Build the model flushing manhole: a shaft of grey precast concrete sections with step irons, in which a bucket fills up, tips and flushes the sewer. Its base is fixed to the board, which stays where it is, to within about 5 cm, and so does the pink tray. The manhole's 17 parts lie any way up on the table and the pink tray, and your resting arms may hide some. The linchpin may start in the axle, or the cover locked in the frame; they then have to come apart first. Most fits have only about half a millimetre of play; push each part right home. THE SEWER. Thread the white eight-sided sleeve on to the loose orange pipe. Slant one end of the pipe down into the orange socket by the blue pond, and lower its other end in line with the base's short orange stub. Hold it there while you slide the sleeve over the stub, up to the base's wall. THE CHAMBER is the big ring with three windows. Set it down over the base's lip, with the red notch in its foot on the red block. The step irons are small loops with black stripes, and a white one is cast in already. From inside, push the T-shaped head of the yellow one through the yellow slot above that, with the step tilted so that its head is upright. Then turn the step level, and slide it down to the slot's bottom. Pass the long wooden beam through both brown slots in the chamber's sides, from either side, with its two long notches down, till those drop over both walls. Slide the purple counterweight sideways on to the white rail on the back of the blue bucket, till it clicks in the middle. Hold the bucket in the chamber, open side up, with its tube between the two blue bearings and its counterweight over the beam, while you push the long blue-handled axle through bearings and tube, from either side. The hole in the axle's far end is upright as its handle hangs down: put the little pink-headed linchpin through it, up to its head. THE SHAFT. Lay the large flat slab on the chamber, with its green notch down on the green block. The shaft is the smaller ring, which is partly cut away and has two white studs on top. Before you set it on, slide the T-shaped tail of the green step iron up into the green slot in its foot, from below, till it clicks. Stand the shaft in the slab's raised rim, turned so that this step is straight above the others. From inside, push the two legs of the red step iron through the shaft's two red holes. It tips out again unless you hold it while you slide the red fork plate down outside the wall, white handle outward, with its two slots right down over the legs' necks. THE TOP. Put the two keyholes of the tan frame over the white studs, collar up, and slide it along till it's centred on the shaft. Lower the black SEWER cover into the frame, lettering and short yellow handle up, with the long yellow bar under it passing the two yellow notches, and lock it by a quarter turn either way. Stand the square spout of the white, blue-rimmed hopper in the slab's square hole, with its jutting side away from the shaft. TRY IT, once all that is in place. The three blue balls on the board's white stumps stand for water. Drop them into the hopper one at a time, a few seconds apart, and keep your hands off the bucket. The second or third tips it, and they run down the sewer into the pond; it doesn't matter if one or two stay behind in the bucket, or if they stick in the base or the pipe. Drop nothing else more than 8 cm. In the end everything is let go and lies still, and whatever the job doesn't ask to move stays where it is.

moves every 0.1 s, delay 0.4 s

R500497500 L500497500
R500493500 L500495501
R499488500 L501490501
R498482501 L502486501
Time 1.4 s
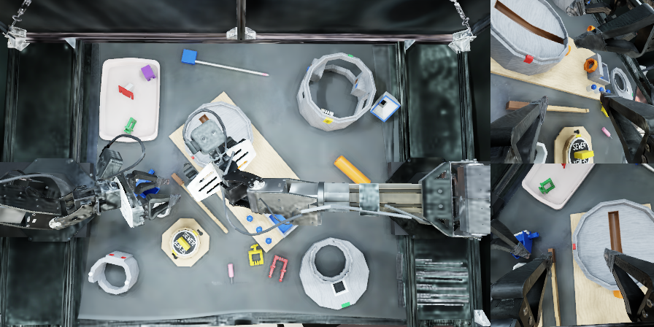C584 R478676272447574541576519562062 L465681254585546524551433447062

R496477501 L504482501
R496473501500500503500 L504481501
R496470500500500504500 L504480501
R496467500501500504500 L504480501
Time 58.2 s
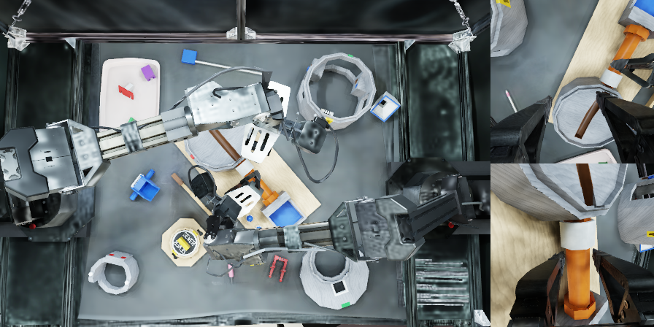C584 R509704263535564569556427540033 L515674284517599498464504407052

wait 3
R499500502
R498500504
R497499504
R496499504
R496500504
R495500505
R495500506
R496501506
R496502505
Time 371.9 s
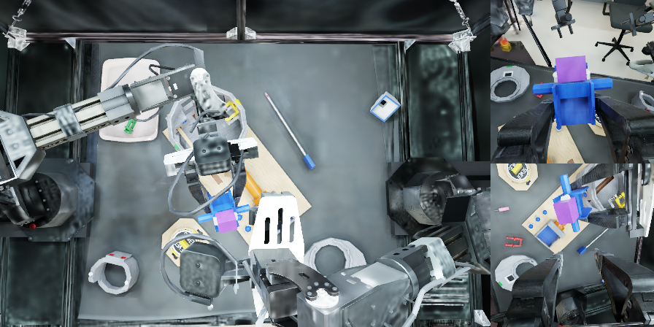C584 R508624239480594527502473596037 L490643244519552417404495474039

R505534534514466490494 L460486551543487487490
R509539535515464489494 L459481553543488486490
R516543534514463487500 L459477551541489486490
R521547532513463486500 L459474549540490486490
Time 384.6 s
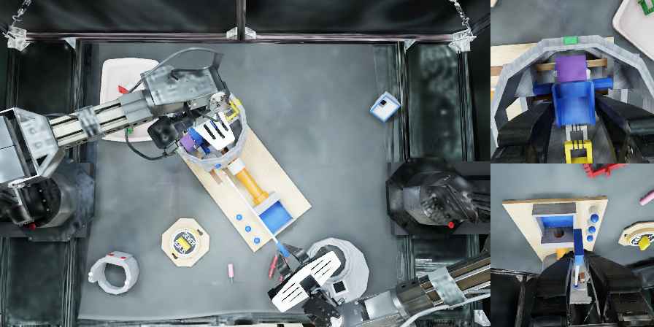C584 R524684222469587540421500439010 L479681284479597484439500579039

L498509500
L498507500
L498504500
L497503500
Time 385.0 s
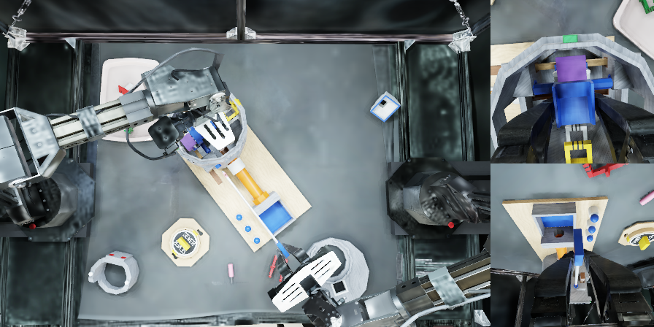C584 R524684222469587540421500439010 L480682285479597484439500579039

L497502499
L498502499
hold
hold
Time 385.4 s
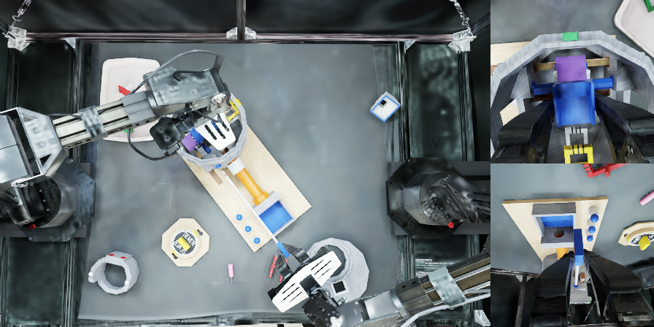C584 R524684222469587540421500439010 L480683285479597484439500579039

hold
hold
L499500499
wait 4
R499499502
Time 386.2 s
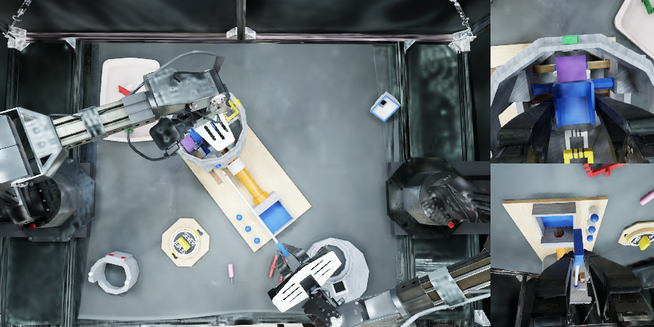C584 R524684222469587540421500439009 L479684284479596484439500579039

R497499503
R497500504
R496499505500500501491
R497499504
R498499503
R499499502
R499499502
R499499502
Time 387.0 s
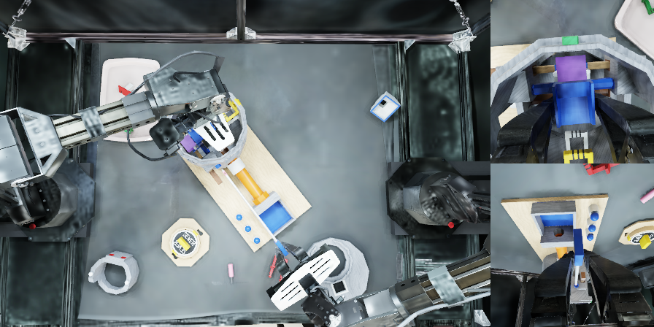C584 R523684223469586539421499439009 L479684284479596484439500579039

hold
hold
hold
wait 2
R499500501
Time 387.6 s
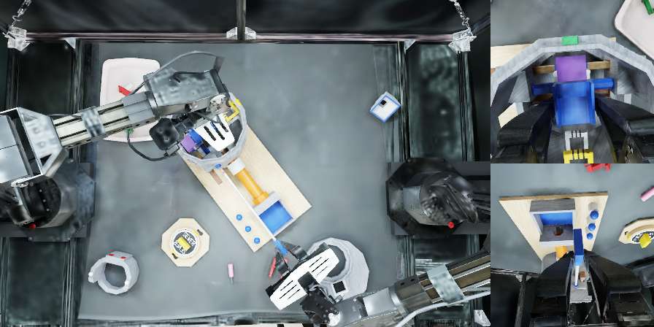C584 R523684223469586540421499439009 L479684284479596484439500579039

R499501502
R498501501
R499501501
R499501501
R499501501
R498500501
R498500501
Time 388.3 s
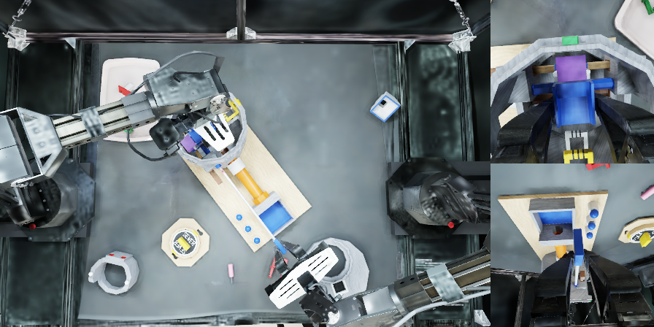C584 R522684224468586539421499439009 L479684284479596484439500579039

R499501502
R499501501
R498500501
R498500501
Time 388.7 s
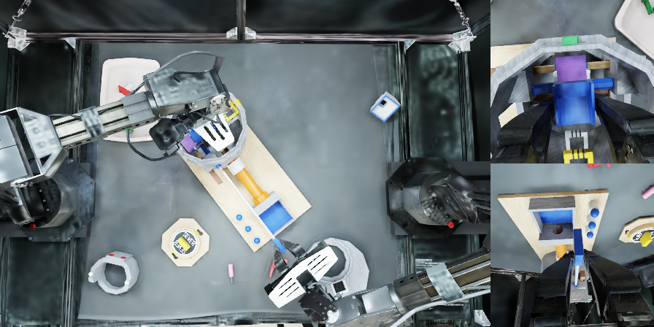C584 R522684225469586540421499439009 L479684284479596484439500579039

R498501501
R497500501
R498501502
R497501502
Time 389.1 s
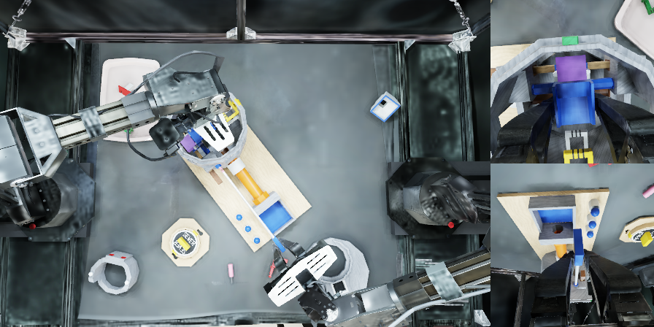C584 R522684225469586539421499439009 L479684284479596484439500579039

R498501502
R498501501
hold
hold
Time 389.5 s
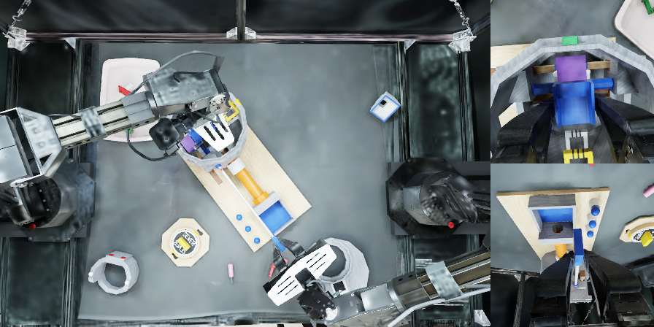C584 R521684225468586539421499439009 L479684284479596484439500579039

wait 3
R496500504
R495500507501500499491
R493500511
R492501511
R492501510501500498491
R492501510
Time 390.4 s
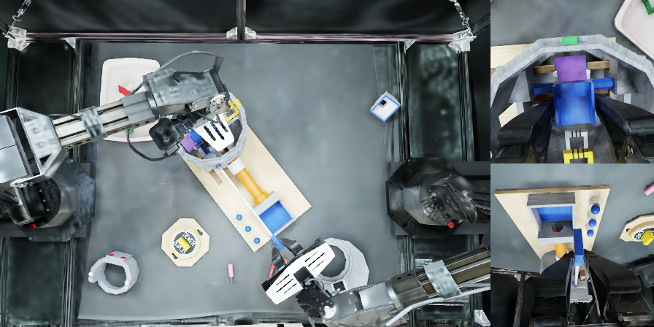C584 R520684227469586540421499439009 L479684284479596484439500579039

R495501506
R499501502
hold
hold
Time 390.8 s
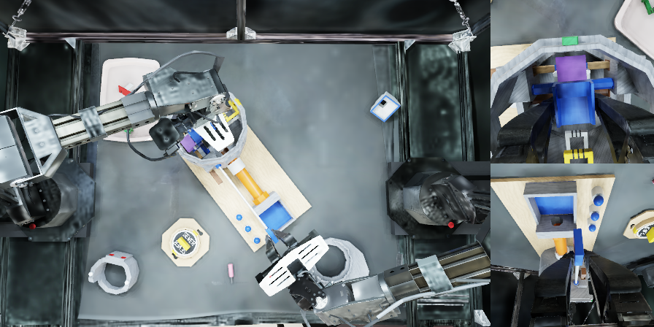C584 R517684231470586541421501439009 L479684284479596484439500579039

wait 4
R499501501
R498499503
R497500504
R497500504
R497500504
R497500504
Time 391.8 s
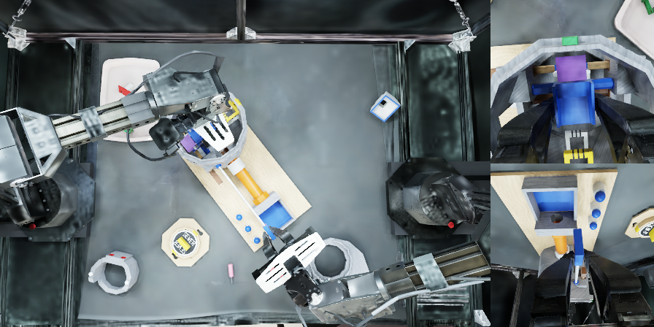C584 R516684232471586541421502439009 L479684284479596484439500579039

R497501505500500501491
R496500505
R498500504
R500501503
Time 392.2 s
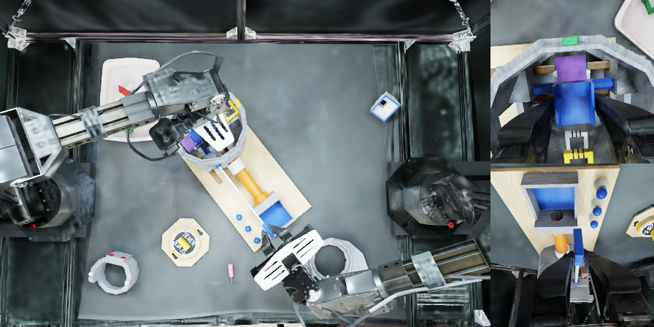C584 R516684233471587541421502439009 L479684284479596484439500579039

hold
hold
R498500503
R496500506
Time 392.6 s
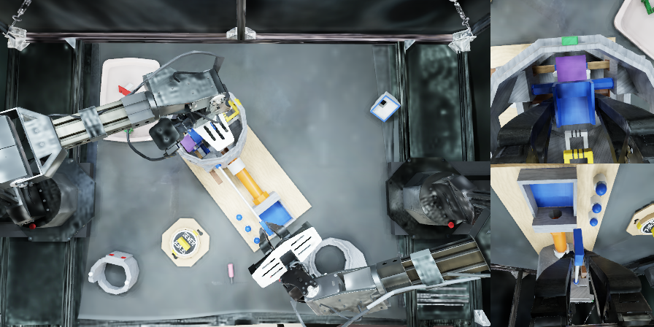C584 R515684234470587540421501439010 L479684284479596484439500579039

R492500510
R490500513
R489499513
R489499513
R489499512
R489499513
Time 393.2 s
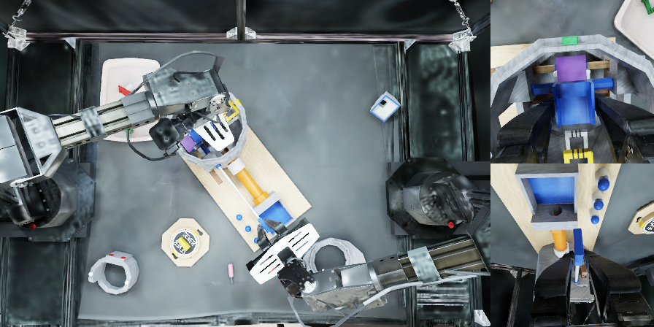C584 R512684237470586541421502439010 L479684284479596484439500579039

R491499511
R492499509
R495499505
R497498502
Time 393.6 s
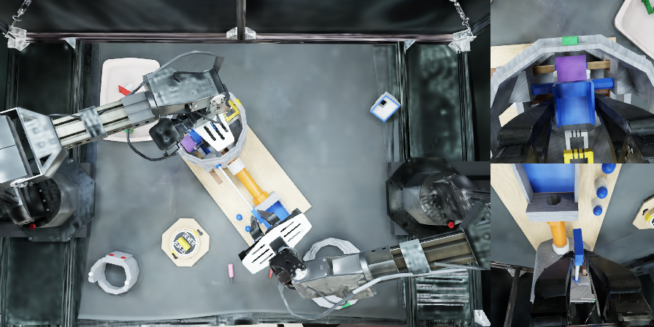C584 R509684241470586541421502439009 L479684284479596484439500579039

hold
hold
hold
hold
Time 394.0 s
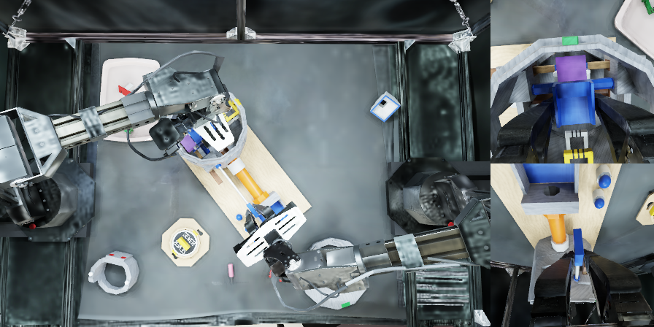C584 R507684244470586541421502439009 L479684284479596484439500579039

R496499505
R493500510
R490499513499500500491
R489499513
R491500511498501501491
R493499508
R495500507
